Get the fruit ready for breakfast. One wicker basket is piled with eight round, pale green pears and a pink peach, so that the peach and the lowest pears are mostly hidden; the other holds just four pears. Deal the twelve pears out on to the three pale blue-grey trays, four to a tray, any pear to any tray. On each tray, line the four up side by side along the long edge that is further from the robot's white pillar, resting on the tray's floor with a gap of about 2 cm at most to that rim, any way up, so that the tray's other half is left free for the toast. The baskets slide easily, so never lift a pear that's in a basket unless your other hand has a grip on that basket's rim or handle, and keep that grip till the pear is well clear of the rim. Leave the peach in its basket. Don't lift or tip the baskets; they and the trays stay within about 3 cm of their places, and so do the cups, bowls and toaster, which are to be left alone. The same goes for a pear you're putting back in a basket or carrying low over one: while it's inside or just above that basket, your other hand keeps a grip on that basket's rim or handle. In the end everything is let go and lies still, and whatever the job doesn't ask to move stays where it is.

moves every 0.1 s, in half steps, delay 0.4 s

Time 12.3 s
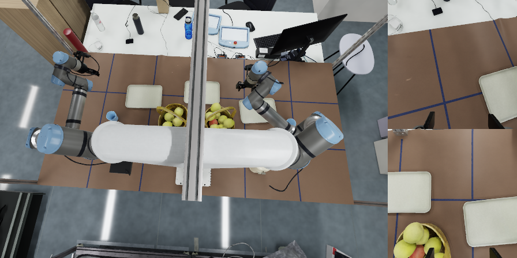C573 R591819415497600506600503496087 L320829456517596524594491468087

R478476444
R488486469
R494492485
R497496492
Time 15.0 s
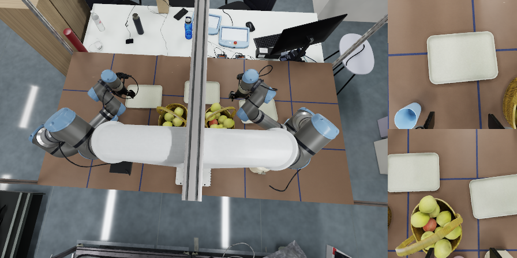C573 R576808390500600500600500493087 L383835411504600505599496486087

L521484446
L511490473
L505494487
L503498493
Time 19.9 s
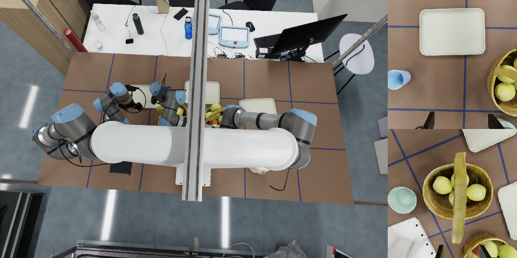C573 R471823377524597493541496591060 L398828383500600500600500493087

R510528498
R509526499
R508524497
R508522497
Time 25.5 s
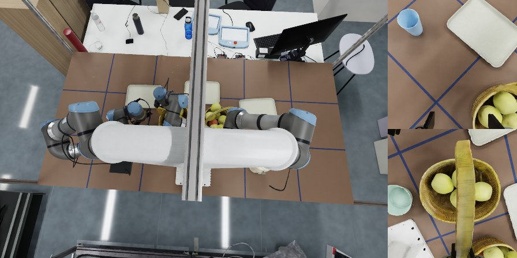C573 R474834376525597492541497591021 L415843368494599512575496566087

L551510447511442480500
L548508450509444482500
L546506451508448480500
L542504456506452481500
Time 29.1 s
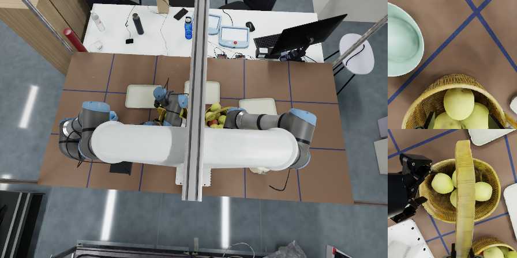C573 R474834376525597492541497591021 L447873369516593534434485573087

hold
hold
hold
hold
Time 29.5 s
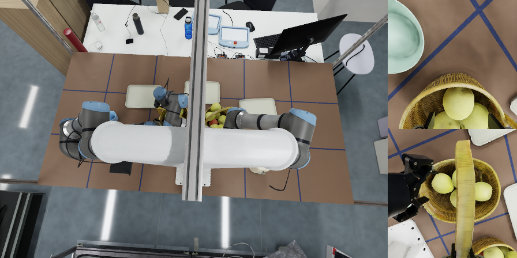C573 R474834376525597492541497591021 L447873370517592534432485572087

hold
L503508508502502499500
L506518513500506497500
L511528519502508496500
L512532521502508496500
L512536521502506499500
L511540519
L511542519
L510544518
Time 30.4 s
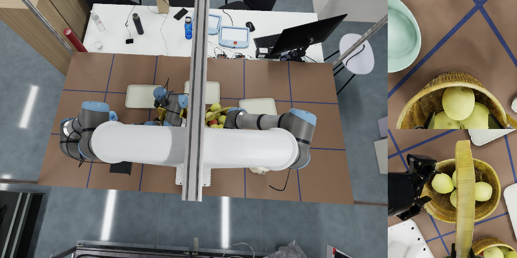C573 R474834376525597492541497591021 L448875371518592535433485573087

L510546518
L510546518
L510546518
L509540516
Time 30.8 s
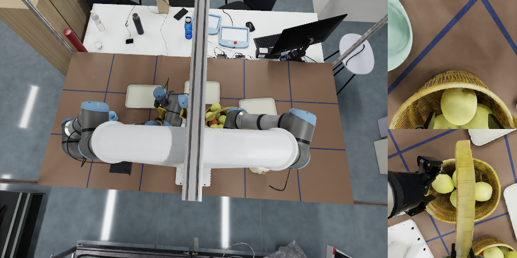C573 R474834376525597492541497591021 L450880374519592535435485574087

L507528510499500498460
L505518507499500498460
L502510503500500500460
L501504502
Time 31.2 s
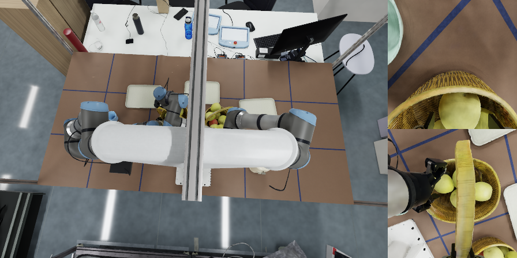C573 R474834376525597492541497591021 L451885376519592535435485574087

L500502500500500500460
L500500500500500500460
L487456485500500500460
L476410468500500500460
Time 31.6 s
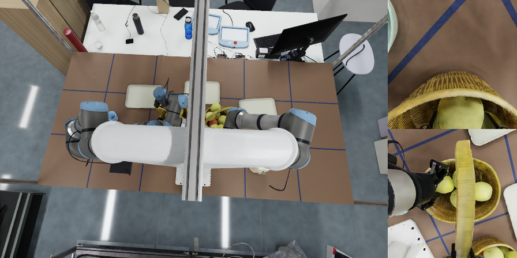C573 R474834376525597492541497591021 L451888377519592535435485574072

L456368472
L441340478
L430326490
L442364497
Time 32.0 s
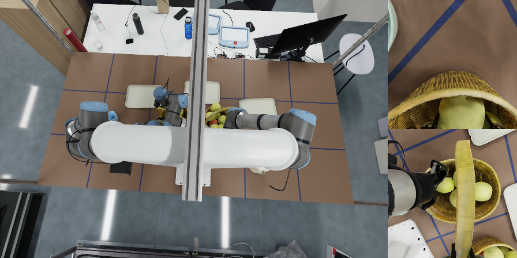C573 R474834376525597492541497591021 L451888377519592535435485574067

L438362502
L436358506
L428342509
L421330509
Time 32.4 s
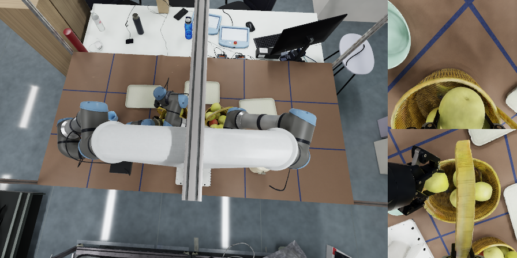C573 R474834376525597492541497591021 L446872374519592535435485574067

L439366506
L436362506
L436358506
L427342507
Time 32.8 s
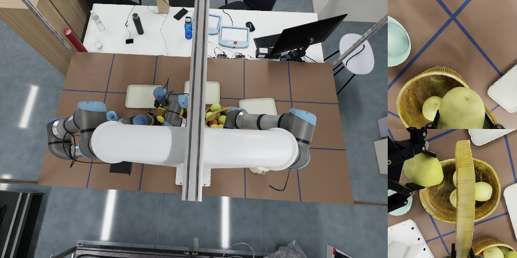C573 R474834376525597492541497591021 L437853375519592535435485574067

L443374506
L460410501
L477448499
L489472498
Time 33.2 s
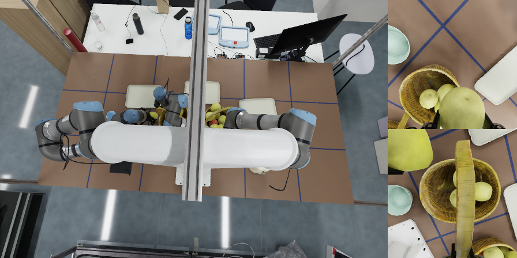C573 R474834376525597492541497591021 L429835376519592535435485574067

L494486499
L497492500
L497496500
hold
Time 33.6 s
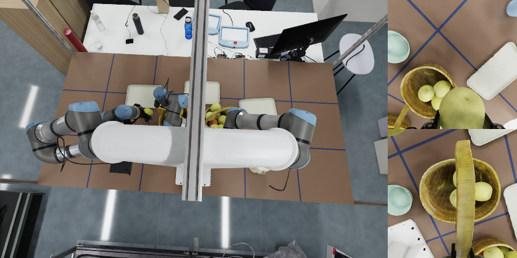C573 R474834376525597492541497591021 L424823377519592535435485574067

hold
hold
hold
hold
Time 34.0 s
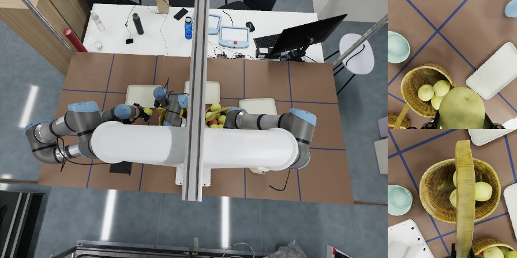C573 R474834376525597492541497591021 L423822377519592535435485574067

L500508503500502500490
L495528513499504506490
L485556530499510513490
L473590553498514521490
L460622576495520528490
L448652600492526535490
L435672623490530538490
L421686645485534542490
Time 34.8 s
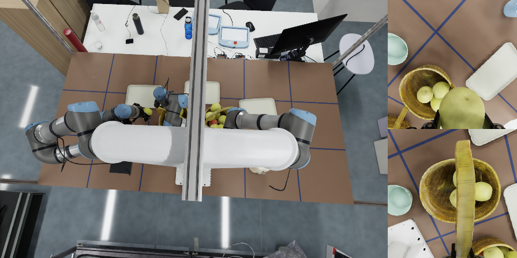C573 R474834376525597492541497591021 L422825378518592535436484575067

L407690664481536543490
L425644630484528533490
L416640641480528531490
L406632653476528529490
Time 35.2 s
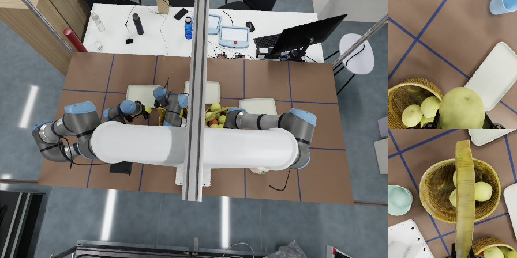C573 R474834376525597492541497591021 L417842389509595531447478582067

L391632673472530529490
L378626689468532527490
L372608694466532521490
L370588691464530515490
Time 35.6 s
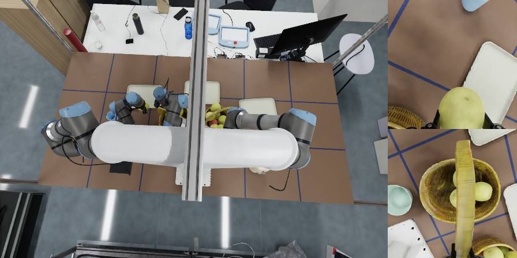C573 R474834376525597492541497591021 L407862406497597523462477590067

L371564682465528510490
L376544669466526504490
L384524652468522500490
L397510632473520497490
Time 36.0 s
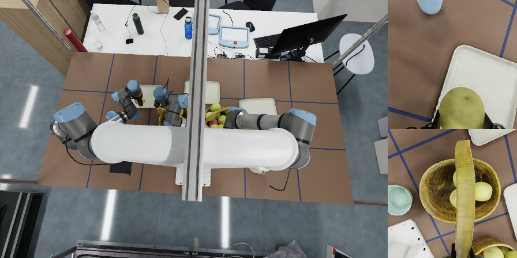C573 R474834376525597492541497591021 L395876425489598514475484595067

L411500611478516496490
L430494588482512495490
L449492563488508496490
L469492539492504496490
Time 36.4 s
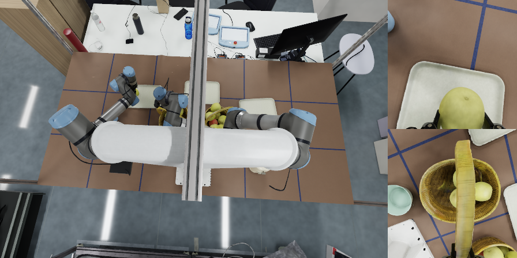C573 R474834376525597492541497591021 L378884448486599499488499599067

L483494524
L492496513
L497496507
L499496506
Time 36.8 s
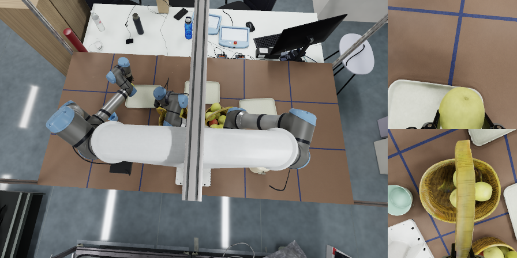C573 R474834376525597492541497591021 L369884460487599492493507600067

L501496504
L501498504
hold
hold
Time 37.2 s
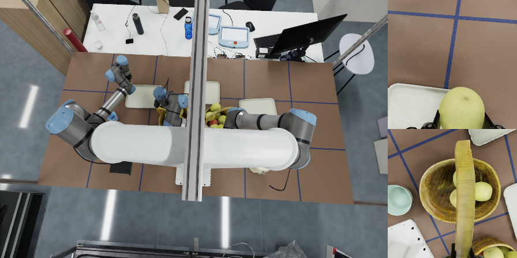C573 R474834376525597492541497591021 L367884461488599491494509599067

hold
hold
hold
L512504499
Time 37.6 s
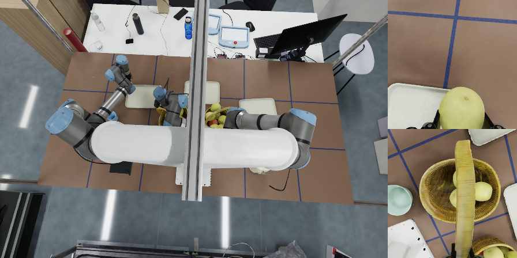C573 R474834376525597492541497591021 L367884462488599491494509599067

L523508498
L523510498
L520522498
L515532497
L508540497
L505534497498502501520
L503526498498502501520
L503516498498502501520
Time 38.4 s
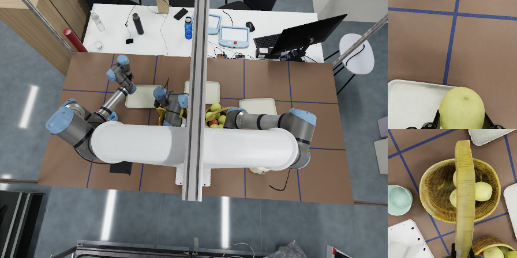C573 R474834376525597492541497591021 L369885462488599491494508599067

L503510498500500500520
L507460503500500500520
L510412508500500500505
L511368488511500488500
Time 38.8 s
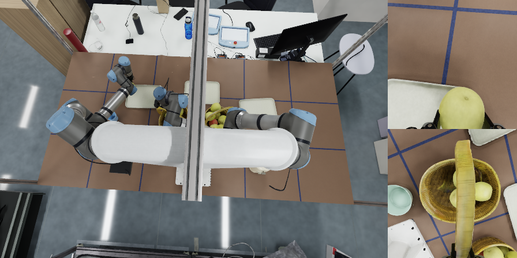C573 R474834376525597492541497591021 L370888462488599491494509599067

L510340469520498476500
L510326444529496465500
L506364449525496470500
L508360441529496465500
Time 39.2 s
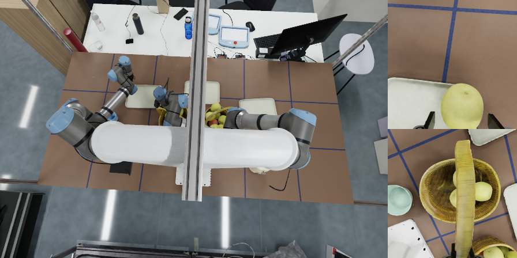C573 R474834376525597492541497591021 L370887462488599491494509599087

L505400455522498475500
L504430468516498481500
L502458479509500489500
L500478490505500494500
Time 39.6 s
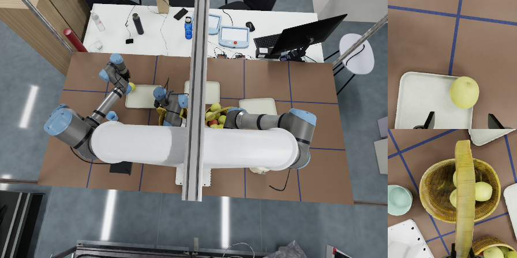C573 R474834376525597492541497591021 L372867458500600500494500600087

L498488494
L498494497
L499496498
hold
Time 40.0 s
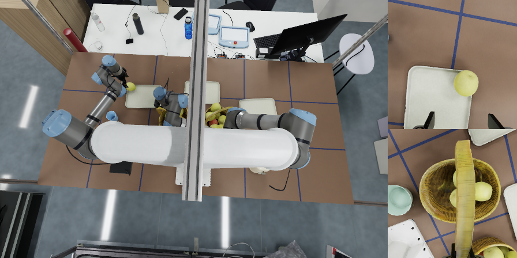C573 R474834376525597492541497591021 L373857454508599508493493599087

hold
hold
hold
hold
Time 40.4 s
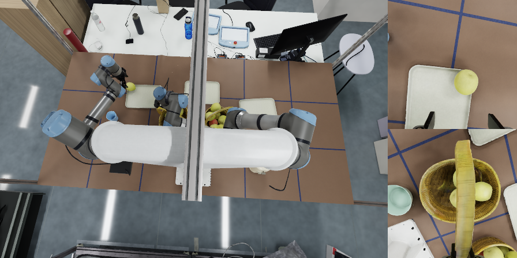C573 R474834376525597492541497591021 L373856453509599509493492599087

L505510494
L520528479501498504500
L543554453504496509500
L572584418507496514500
L600604384514494517500
L626614352520492515500
L650612323526490509500
L622582357521492505500
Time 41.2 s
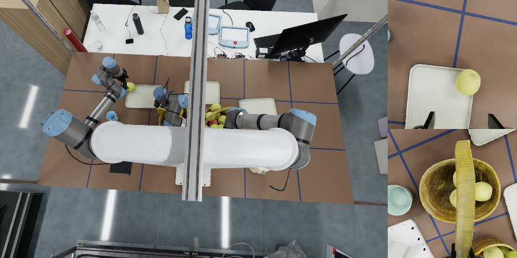C573 R474834376525597492541497591021 L374858451508599510492491599087

L634566339525490497500
L645546323526488489500
L660526299530484479500
L630512337525486480500
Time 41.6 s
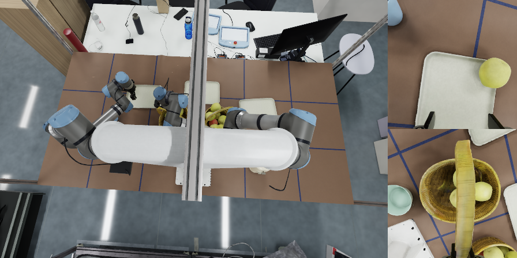C573 R474834376525597492541497591021 L386870438501599515490485598087

L631492328524484471500
L628472330520482466500
L627454326519480460500
L619442335515478458500
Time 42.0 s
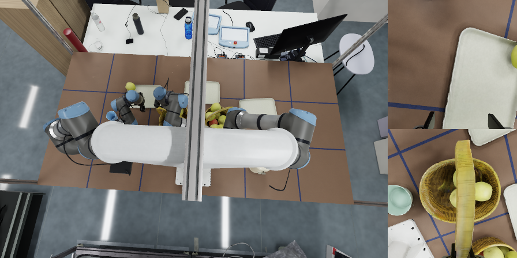C573 R474834376525597492541497591021 L402878418501597526486474596087

L600440357509480460500
L576448391504484468500
L549464430502490479500
L529478458501494487500
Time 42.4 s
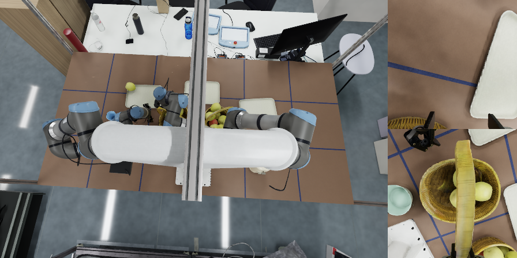C573 R474834376525597492541497591021 L420877395511592537474467591087

L516488477500498493500
L508494487
L503496493
L502498496
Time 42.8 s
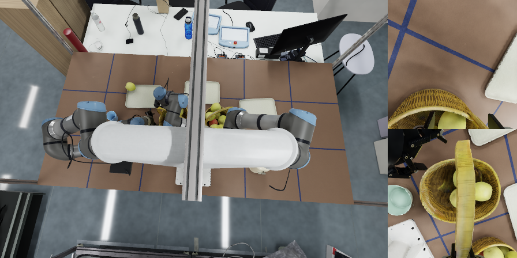C573 R474834376525597492541497591021 L430871381521589541463468587087

hold
hold
hold
L539510500502508496500
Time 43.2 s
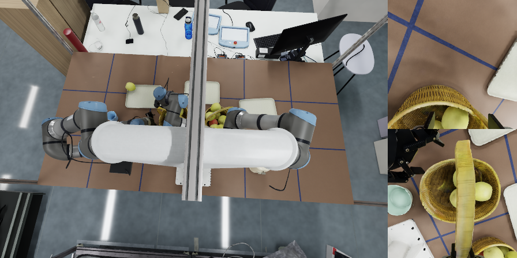C573 R474834376525597492541497591021 L431870379523588541462469587087

L624530499508530487500
L709542496514550478500
L731542493516554477500
L688530493513544481500
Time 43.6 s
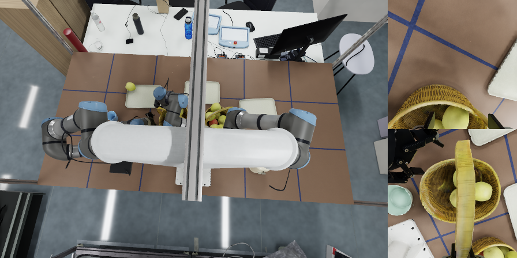C573 R474834376525597492541497591021 L432869379523588541462470587087

L627518494509528489500
L571508497505516494500
L536504499502508496500
L517502500
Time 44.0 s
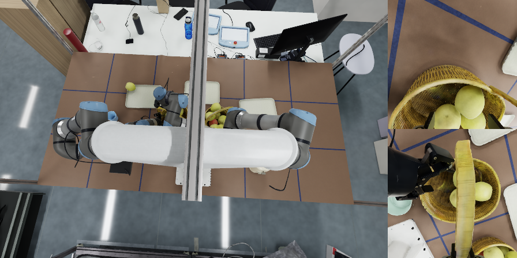C573 R474834376525597492541497591021 L451873378536584540474468591087

L507502500
hold
hold
hold
